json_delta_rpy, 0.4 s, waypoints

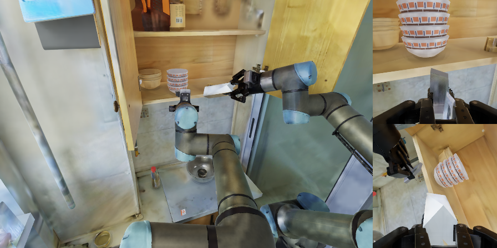R 388 -1 804, 85 37 -37, 49 -29 82, 34. L 488 168 704, 91 -30 -29, -32 -95 -3, 23. Camera -269 436 1055, 82 -31 -49, -35 -94 0

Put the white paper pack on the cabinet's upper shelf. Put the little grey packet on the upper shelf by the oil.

{"right": {"position": {"x": 7.4, "y": -36.0, "z": 159.9}, "rotation": {"roll": 18.0, "pitch": -5.7, "yaw": -14.4}, "grip": 0.00}, "left": {"position": {"x": 2.2, "y": -27.4, "z": 160.5}, "rotation": {"roll": -0.3, "pitch": 1.9, "yaw": -1.1}, "grip": 0.00}}
